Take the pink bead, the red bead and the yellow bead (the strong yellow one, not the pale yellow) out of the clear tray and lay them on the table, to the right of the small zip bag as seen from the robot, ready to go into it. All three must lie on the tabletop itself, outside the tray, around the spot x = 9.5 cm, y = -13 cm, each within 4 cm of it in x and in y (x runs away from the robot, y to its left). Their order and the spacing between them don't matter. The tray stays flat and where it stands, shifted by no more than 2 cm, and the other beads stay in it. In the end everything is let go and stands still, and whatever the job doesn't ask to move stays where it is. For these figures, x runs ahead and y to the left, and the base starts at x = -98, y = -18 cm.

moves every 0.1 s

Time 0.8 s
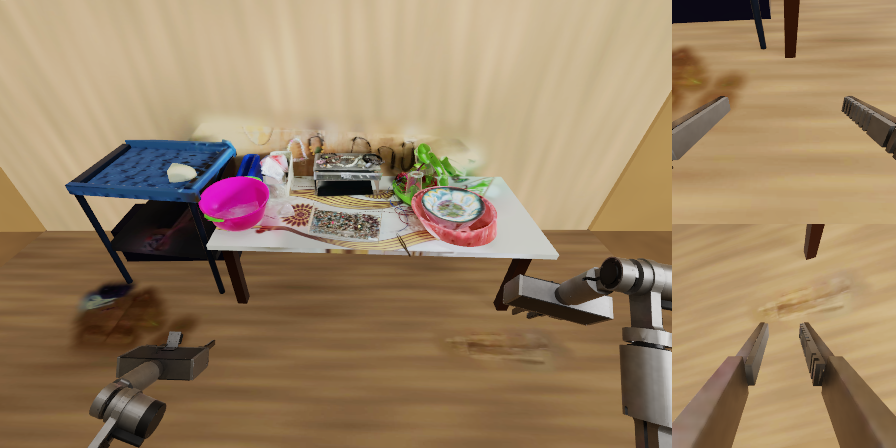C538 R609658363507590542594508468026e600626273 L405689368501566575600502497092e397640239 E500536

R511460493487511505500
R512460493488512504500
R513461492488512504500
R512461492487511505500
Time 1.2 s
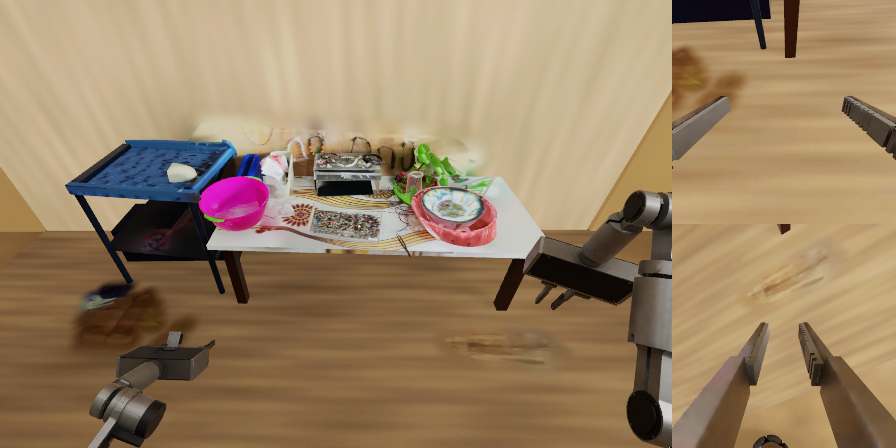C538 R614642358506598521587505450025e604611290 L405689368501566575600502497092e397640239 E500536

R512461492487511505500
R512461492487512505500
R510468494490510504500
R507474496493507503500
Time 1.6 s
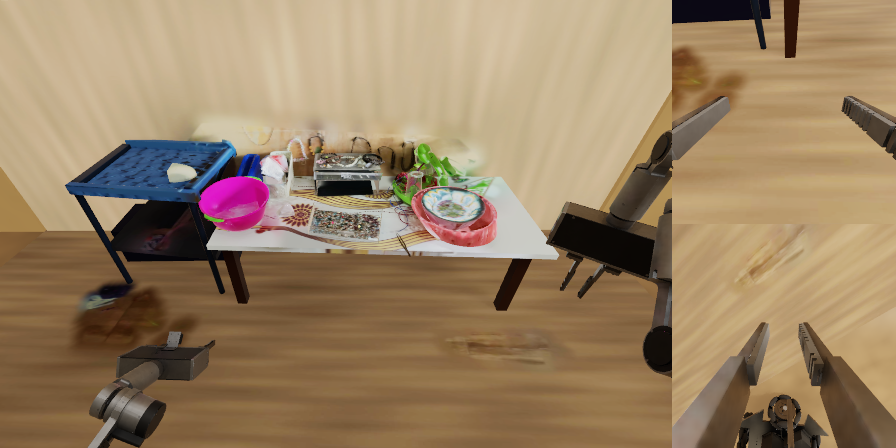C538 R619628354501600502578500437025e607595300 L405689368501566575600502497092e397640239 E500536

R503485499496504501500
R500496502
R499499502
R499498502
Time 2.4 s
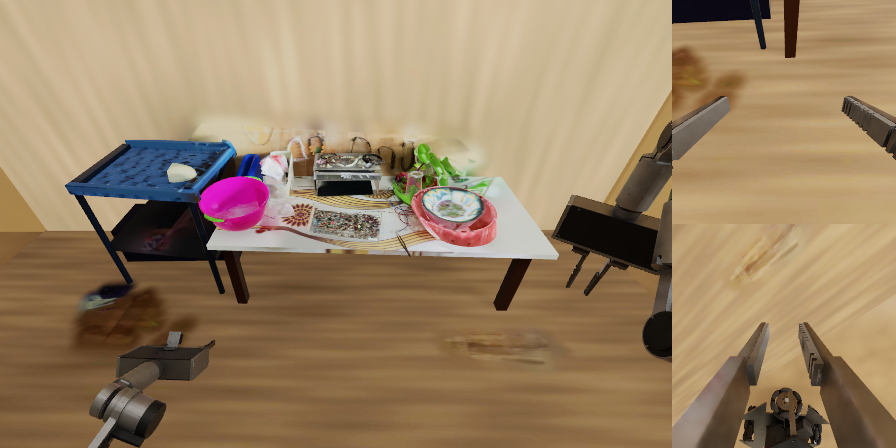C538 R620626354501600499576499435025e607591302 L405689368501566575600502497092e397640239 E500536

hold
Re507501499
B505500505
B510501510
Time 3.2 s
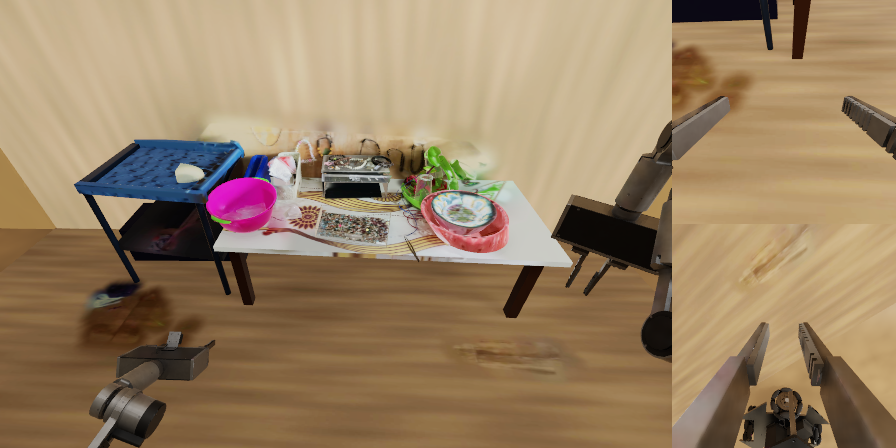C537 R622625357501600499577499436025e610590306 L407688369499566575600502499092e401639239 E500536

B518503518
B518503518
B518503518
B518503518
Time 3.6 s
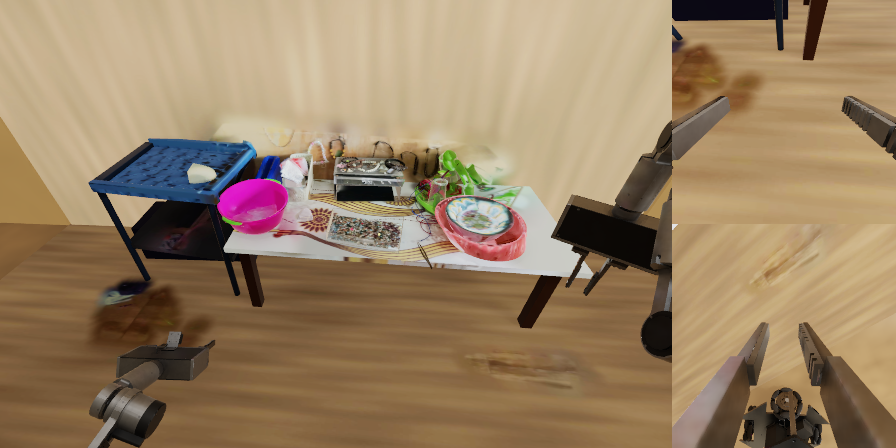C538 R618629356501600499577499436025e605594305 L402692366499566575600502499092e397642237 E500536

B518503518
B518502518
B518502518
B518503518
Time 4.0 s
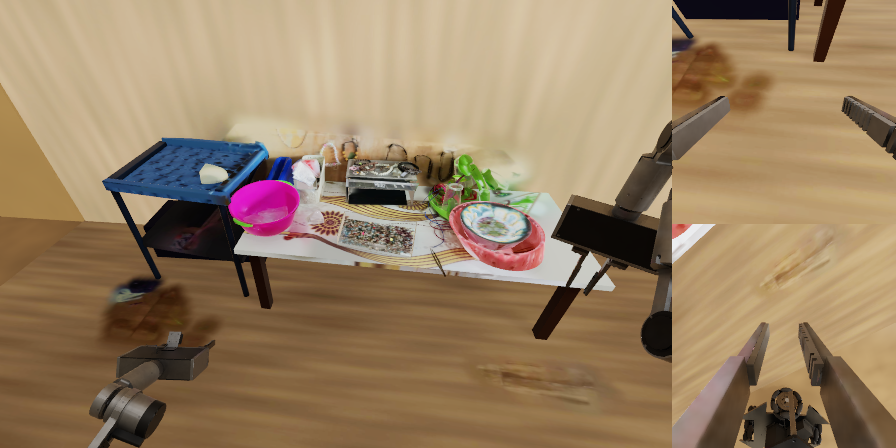C538 R618627358501600499577499436025e605591307 L403690370500566575600502498092e397640241 E500536

B518503518
B518503518
B518503518
B519503518
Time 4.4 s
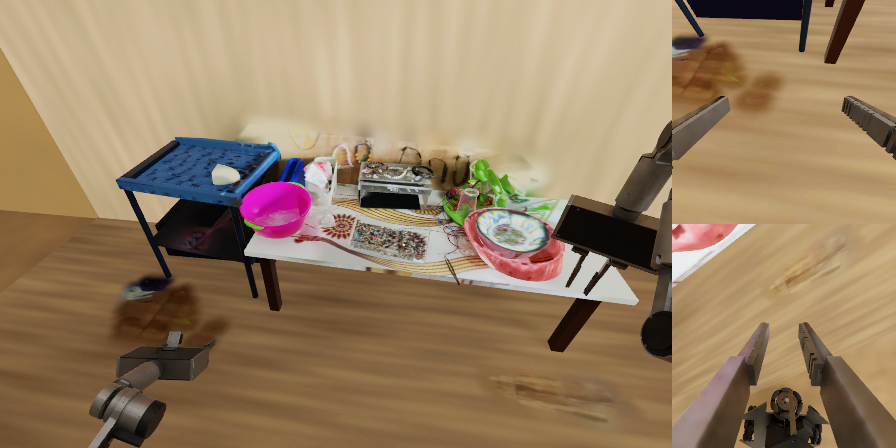C537 R618623360501600499577499436025e606588308 L403686371499566575600502499092e398637241 E500536

B519503518
B519503517
B518503517
B518502518
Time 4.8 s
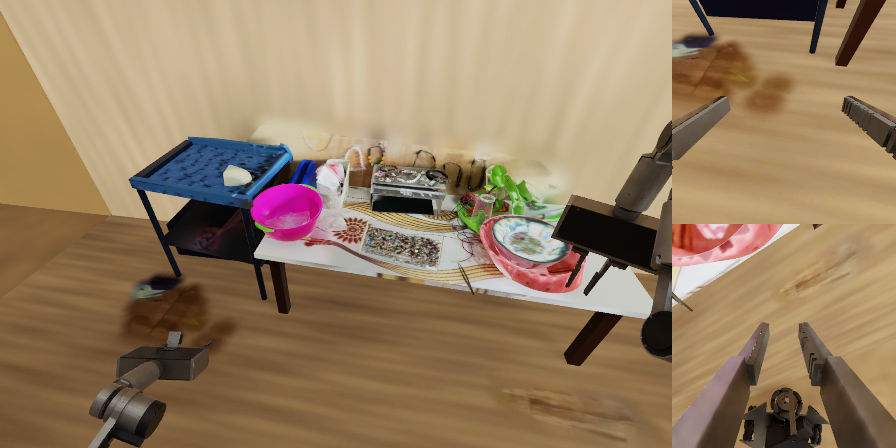C537 R619627359501600499577499436025e606592307 L403690371500566575600502498092e398641241 E500536

B518502518
B518502518
B518503518
B518503518
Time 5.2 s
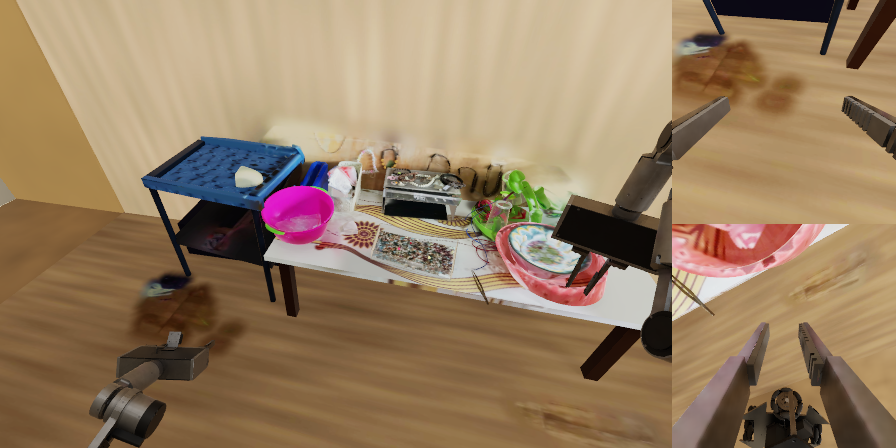C538 R618626358501600499577499436025e605591307 L403689371500566575600502498092e397640241 E500536

B518503518
B518503518
B519503518
B519503518
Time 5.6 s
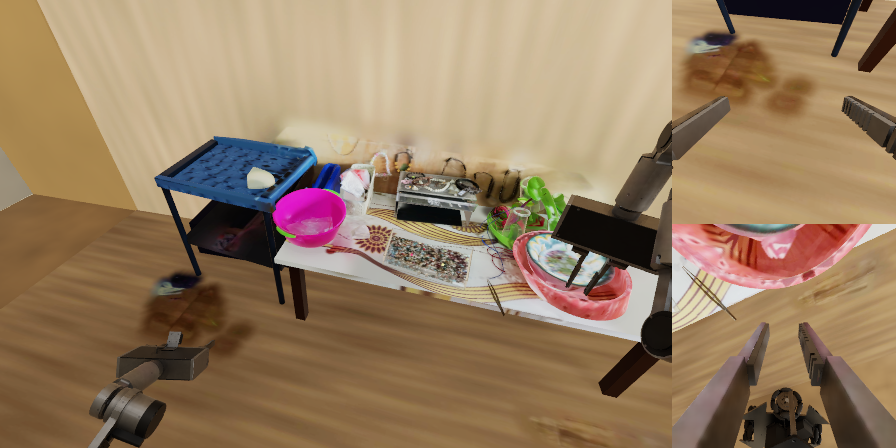C537 R620624360501600499577499436025e607589309 L404687372500566575600502498092e398638242 E500536

B519503518
B518502518
B518502518
B518502518
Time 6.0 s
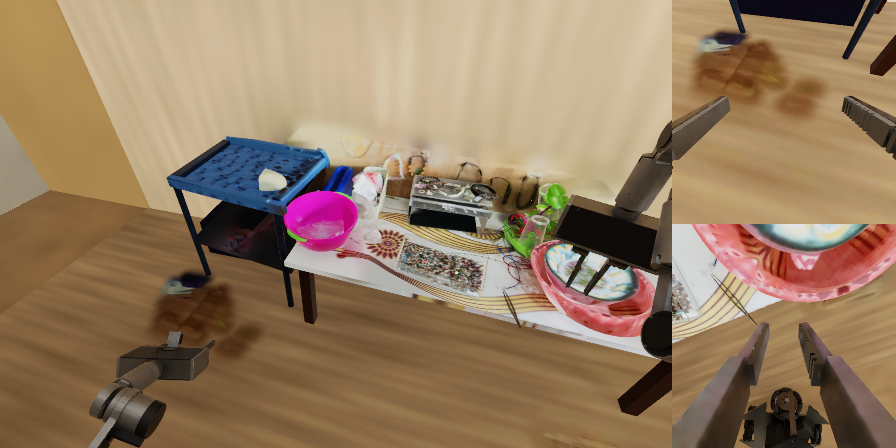C537 R621626359501600499577499436025e608591307 L406689371500566575600502498092e400640241 E500536

B518503518
B518503518
B518503518
B519503518
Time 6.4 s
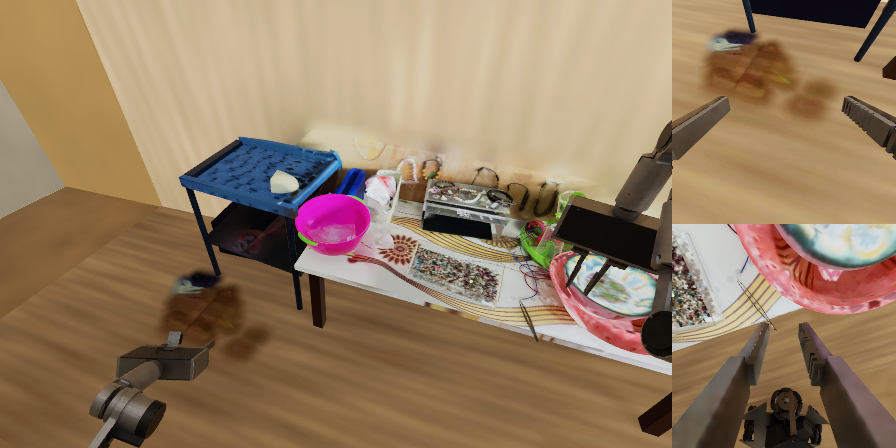C537 R619626360501600499577499436025e607591308 L404689371499566575600502499092e398640241 E500536

B519503518
B519502518
B519502518
B518502518
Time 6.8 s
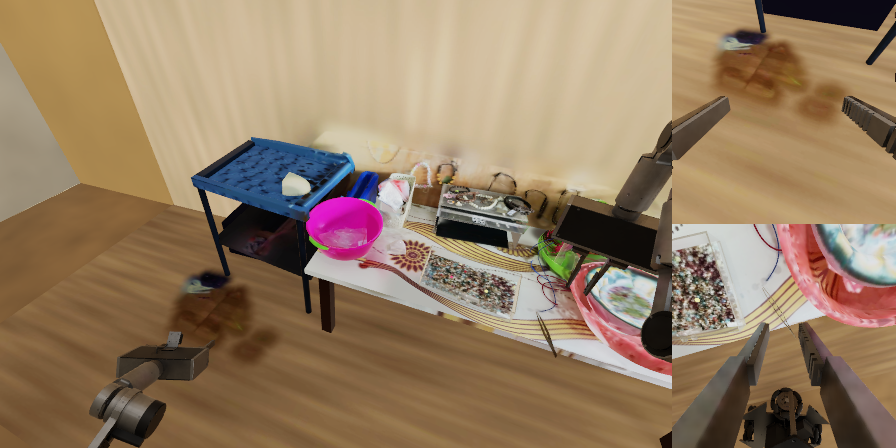C538 R617628359501600499577499436025e604593308 L402691371500566575600502498092e396642241 E500536

B518503517
B518503518
B518503518
B518502518
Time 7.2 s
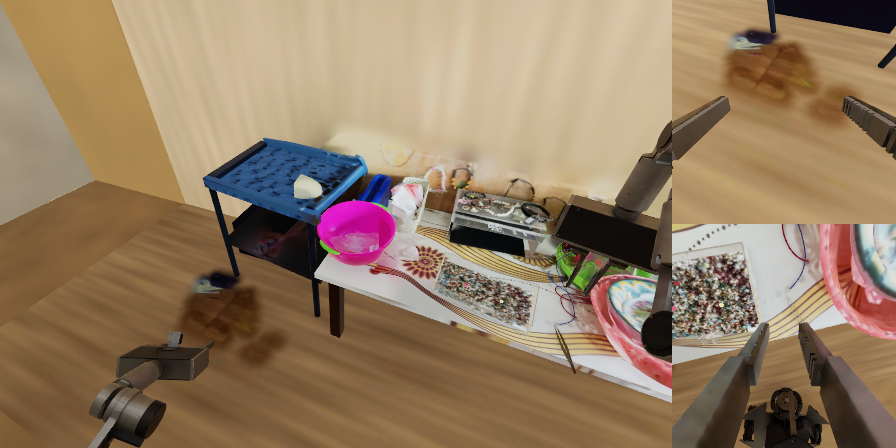C538 R620625356501600499577499436025e607590305 L405688368500566575600502498092e398639239 E500536

B519502518
B519502518
B519503518
B519503518
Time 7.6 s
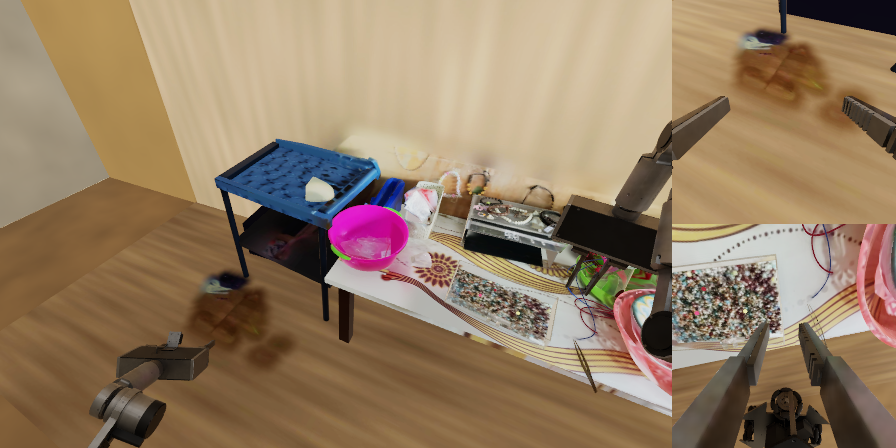C537 R619625357501600499577499436025e606590306 L404688369499566575600502499092e398639239 E500536

B518503518
B518502518
B518502518
B518502518
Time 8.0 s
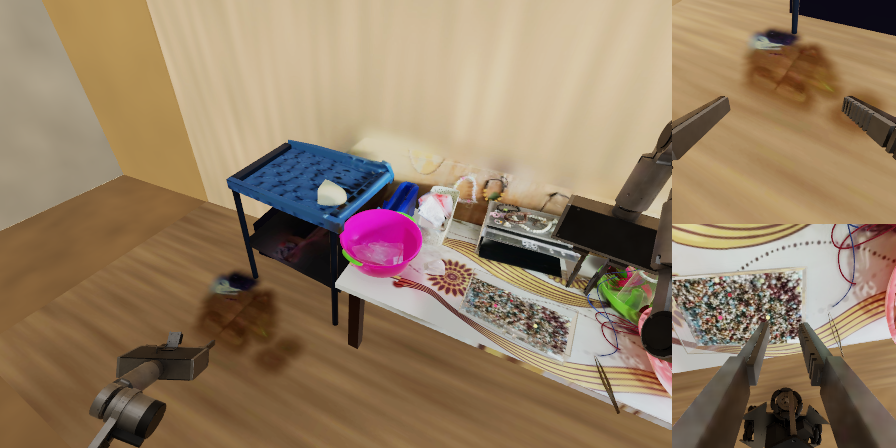C538 R619626361501600499577499436025e607590309 L404689372500566575600502498092e398639243 E500536

B518503518
B518503517
B519503518
B514502513
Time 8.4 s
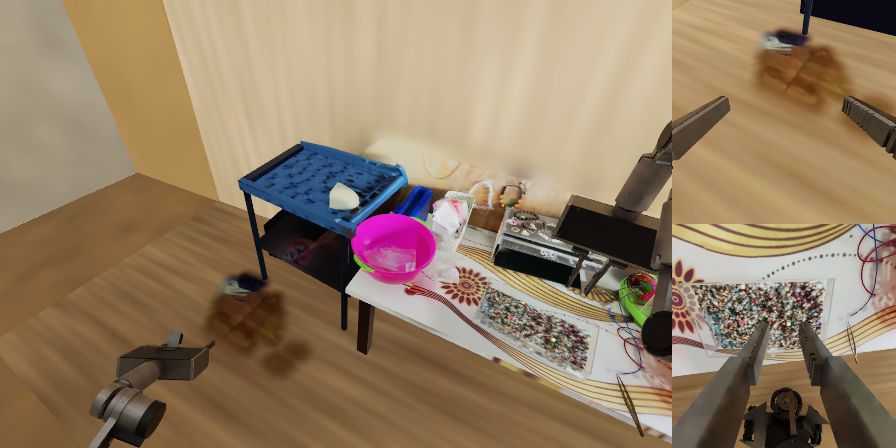C538 R617626358501600499577499436025e605591306 L402689369499566575600502499092e397640240 E500536

B509501507
hold
hold
hold
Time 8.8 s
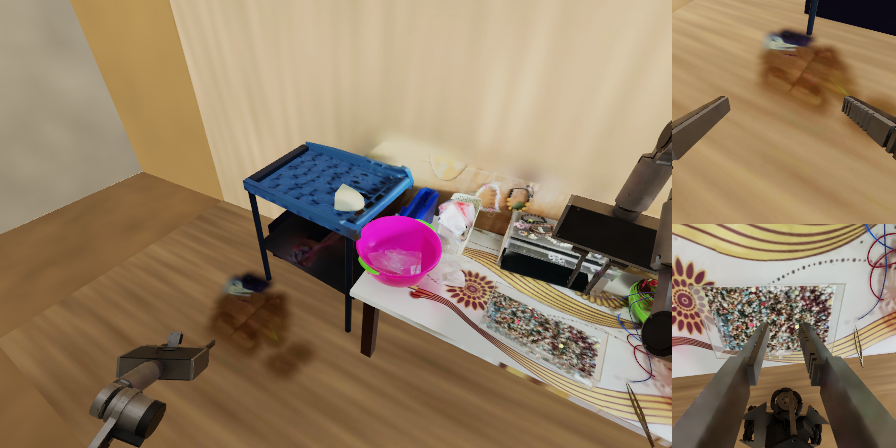C537 R619624360501600499577499436025e606589308 L404687372500566575600502498092e398637243 E500536

hold
R498515505e497506498
R491550515e491519492
R483575518e486529487
R483563511e488524488
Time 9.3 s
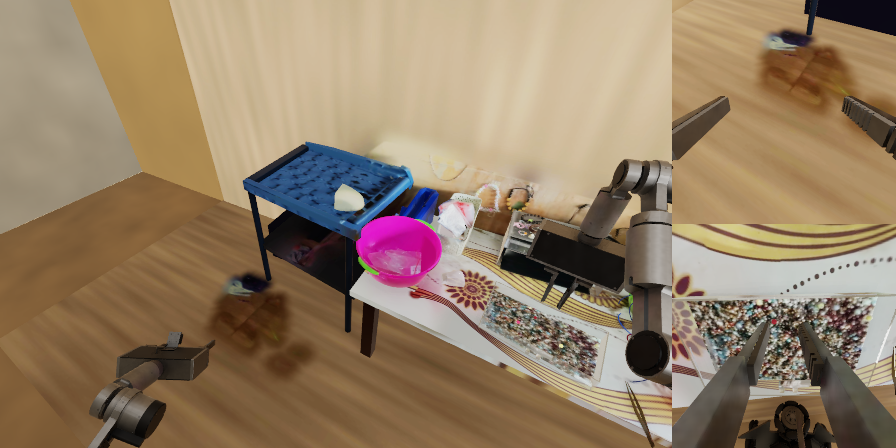C537 R615645366501600499577498436025e603595306 L404687372500566575600502498092e398637243 E500536

R492527504e495511494
R498505500
hold
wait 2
R499502499
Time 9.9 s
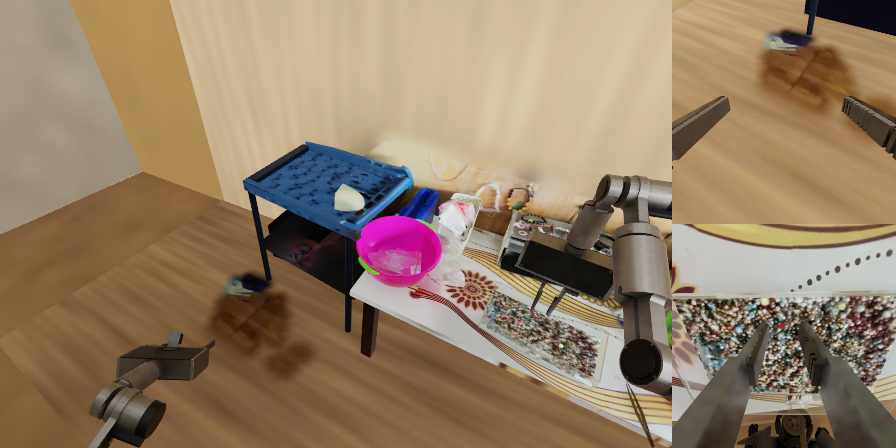C537 R614649367501600499577499436025e601598305 L404687372500566575600502498092e398637243 E500536

R497503499
R497504498500501501500
R498504498
R499504499
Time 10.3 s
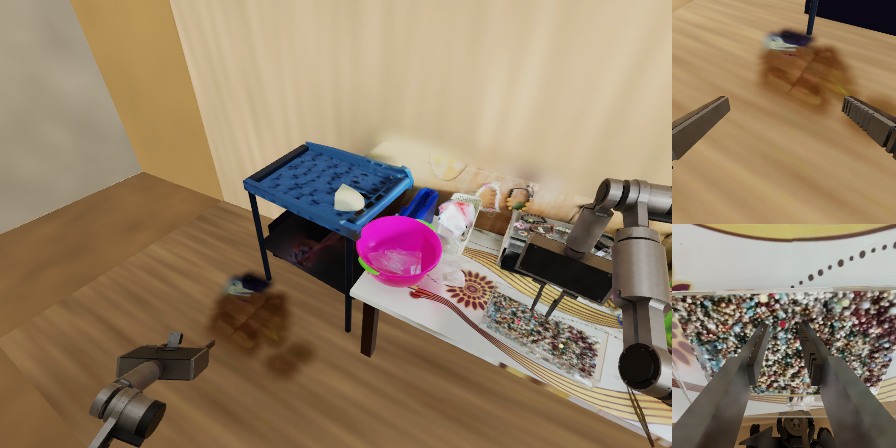C537 R613651366500600499576499435025e601599304 L404687372500566575600502498092e398637243 E500536

R499505500
R500505500
R500503500
R500503500
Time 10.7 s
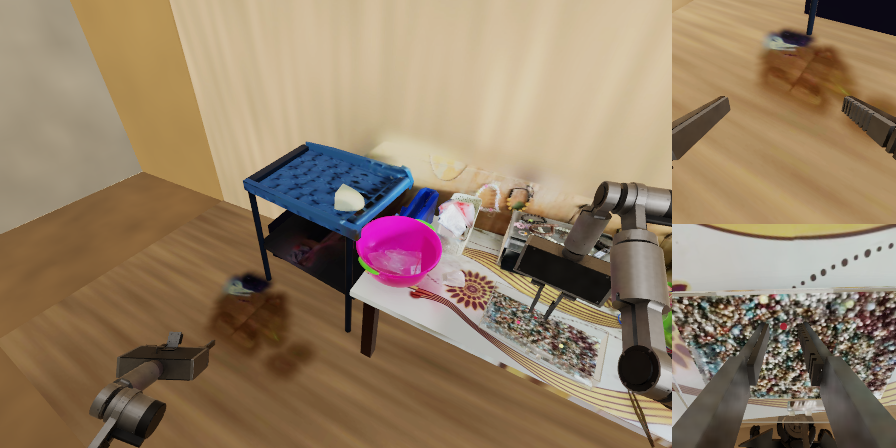C537 R613652366500600499576499435025e601599304 L404687372500566575600502498092e398637243 E500536

R500505499
R500505499
R499503500
R499503500
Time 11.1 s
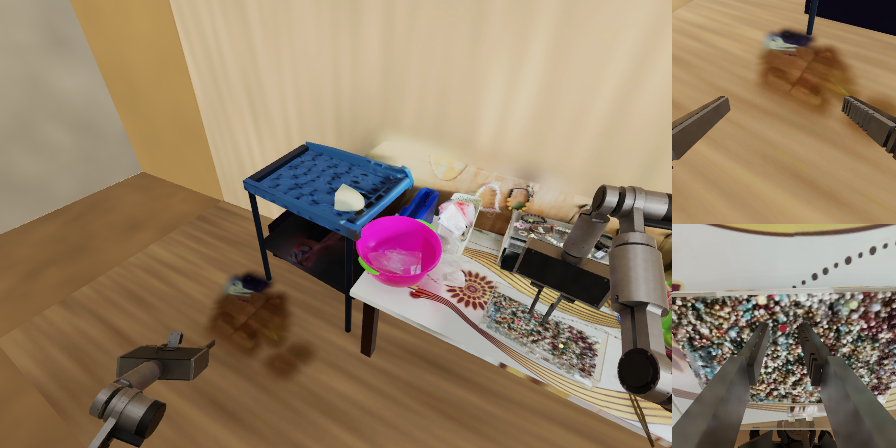C537 R613654366500600499576499435025e601600303 L404687372500566575600502498092e398637243 E500536

R500505500
R500506500
R500503500
R500501500
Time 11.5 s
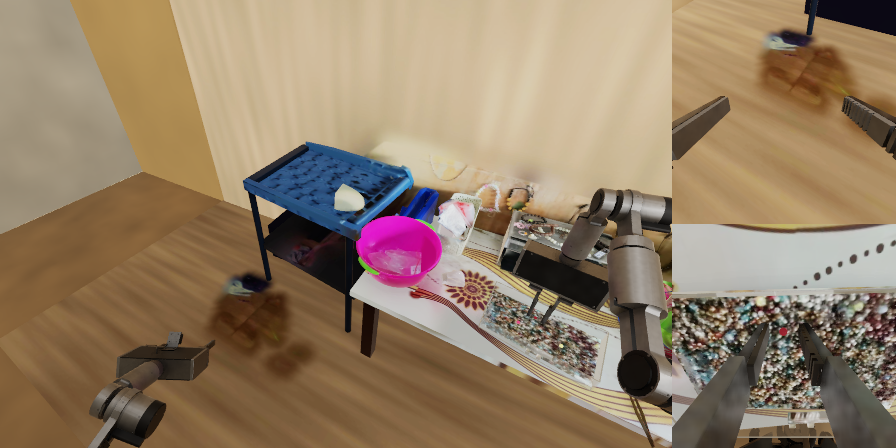C537 R613655366500600499576499435025e601601303 L404687372500566575600502498092e398637243 E500536

R500502500
R500503500
R500500500
R500500500
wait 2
R500499500
R500497500
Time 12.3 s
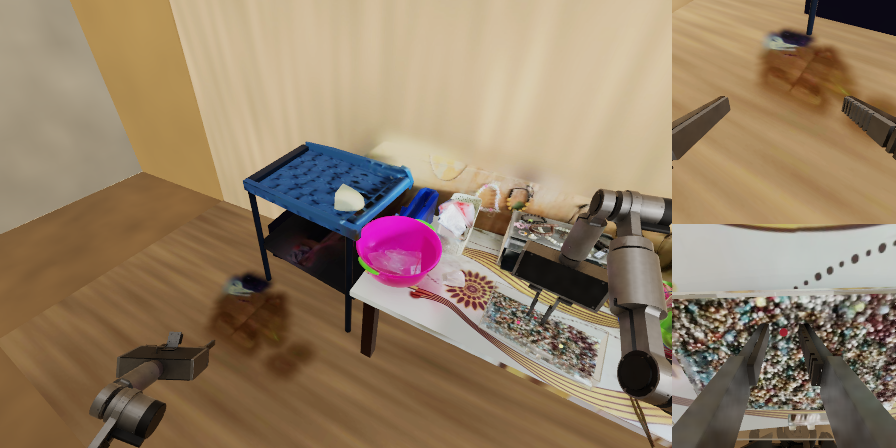C537 R613656366500600499576499435025e601601303 L404687372500566575600502498092e398637243 E500536

R500498500500500500475
R500499500500500500475
R500500500500500500486
hold
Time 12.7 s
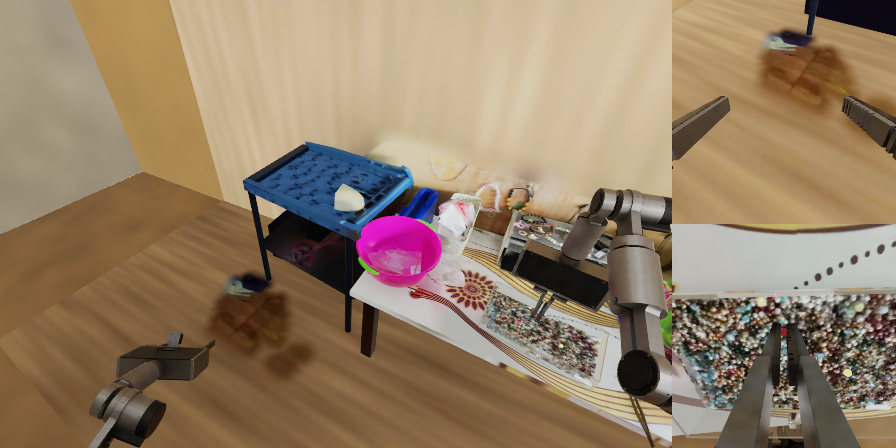C537 R613655366500600499576499435005e601601303 L404687372500566575600502498092e398637243 E500536

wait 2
R500494500
R500487500
R502479504502500499496
R503472508503500498496
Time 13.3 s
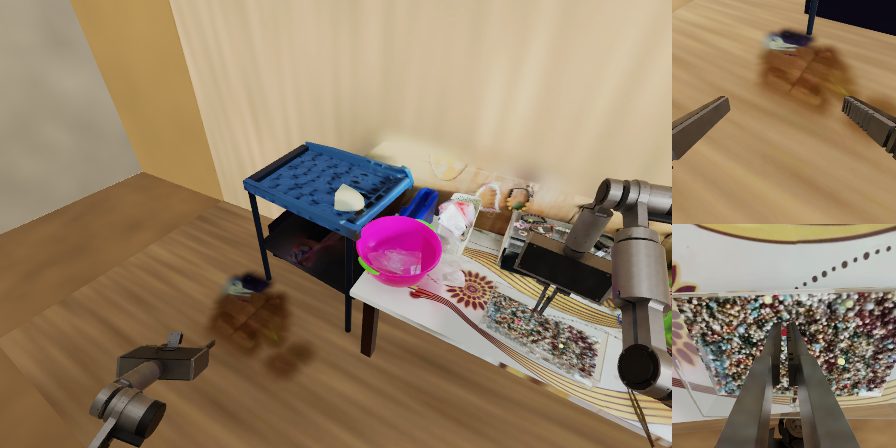C537 R613649367500600501576500435005e601599304 L404687372500566575600502498092e398637243 E500536

R507472517506500495496
R511474525509500492496
R509479522508500493496
R508483518507500495496
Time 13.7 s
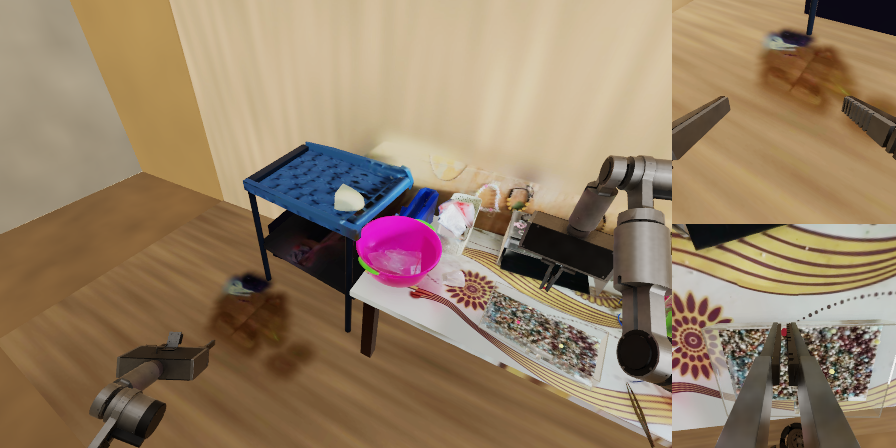C537 R617639376510599512576500435005e600595307 L404687372500566575600502498092e398637243 E500536

R505491510504500497496
R501498502
hold
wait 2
R502505504501500499496e500501499
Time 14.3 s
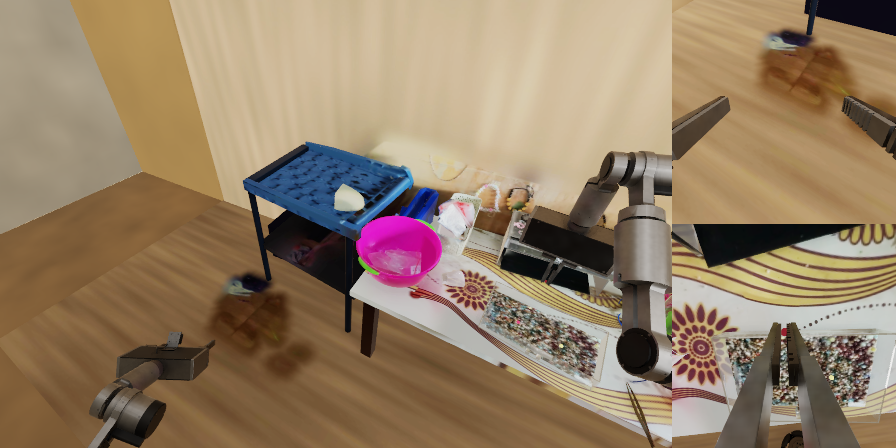C537 R618637378512598515576500435005e600595307 L404687372500566575600502498092e398637243 E500536

R507519514503500497496e499506497
R511533523506500494496e499512493
R511539525507500493496e499515491
R508536521506500495496e499513492
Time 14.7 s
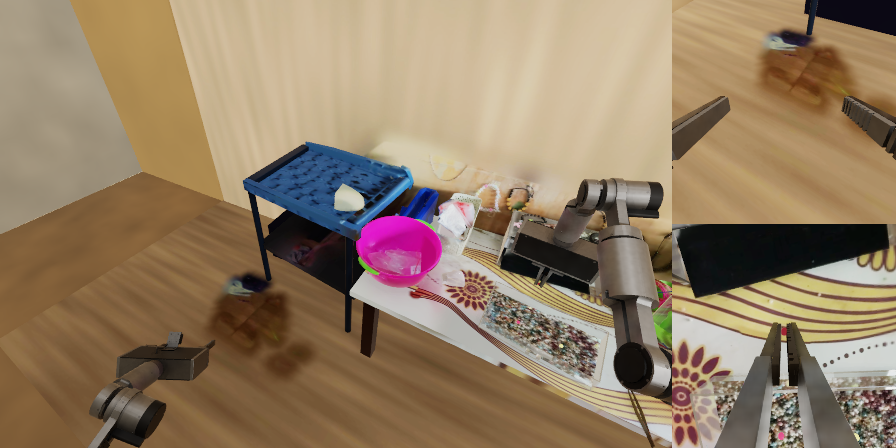C537 R622650387521595523576499435005e599599304 L404687372500566575600502498092e398637243 E500536

R505523513504499497496e499509494
R502509505e499505497
R500502501
hold
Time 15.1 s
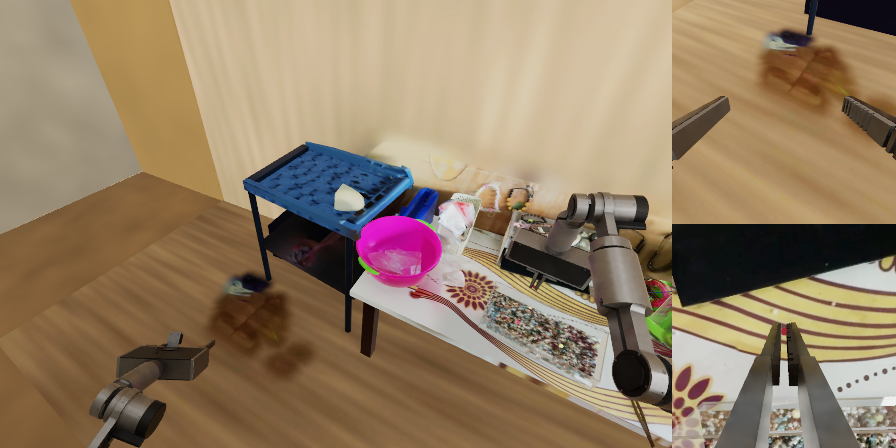C537 R623655389522594525576499435005e599601303 L404687372500566575600502498092e398637243 E500536

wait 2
R500504501
R500509501501500499496
R500506500501501499514
R500502500500501500512
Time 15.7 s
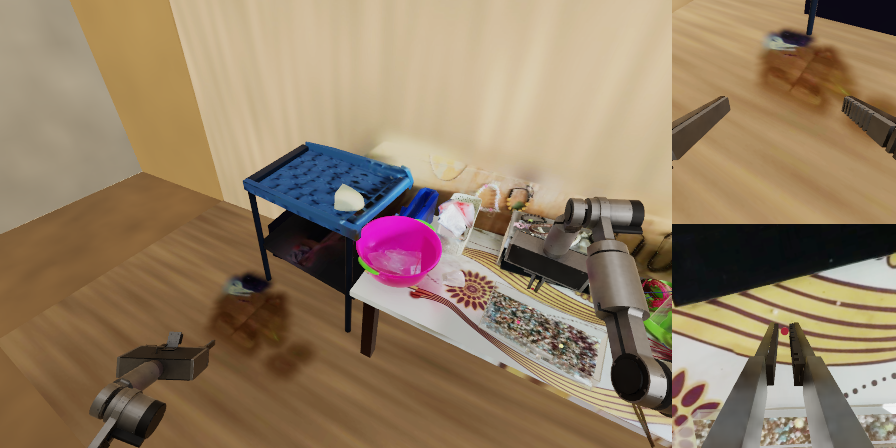C537 R623657390523594526576499435013e599602302 L404687372500566575600502498092e398637243 E500536

R500500500500500500506
hold
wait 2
R500493500
R500487500
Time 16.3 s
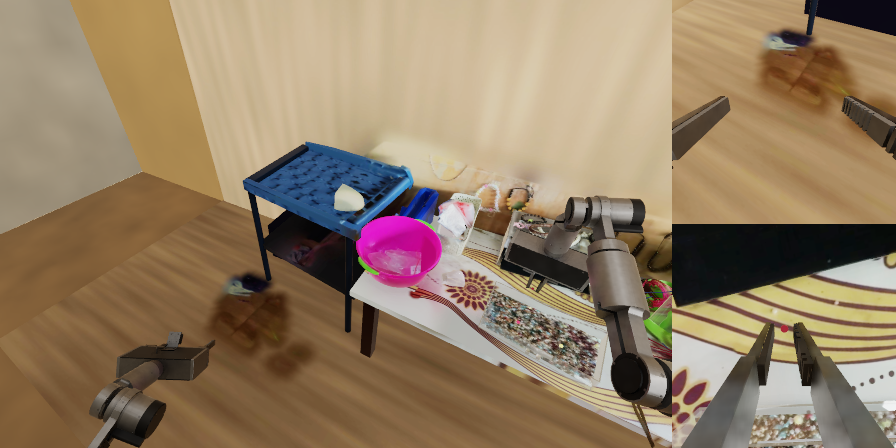C537 R623656390523594526576499435016e599601303 L404687372500566575600502498092e398637243 E500536

R496477496499500501508
R493469492497500502508
R486469483494500505500
R480472474492500507500
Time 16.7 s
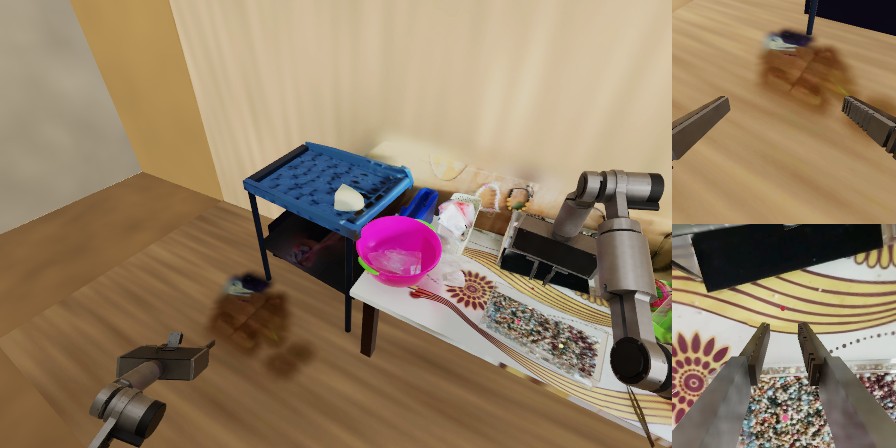C537 R619644384518596519576499435024e598597306 L404687372500566575600502498092e398637243 E500536

R481478476493500506500
R485482482495500505500
R492490491497500503500
R498497498
